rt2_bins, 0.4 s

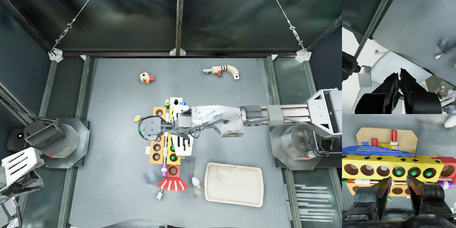R -6 17 166, 0 24 -97, -100 -1 0, 24. L -157 356 315, -25 -18 -95, 57 -82 0, 0. Camera -146 29 828, 32 1 -95, 1 -100 0

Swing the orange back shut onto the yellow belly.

0 128 128 128 128 128 128 149 128 128 128 128 128 128 255
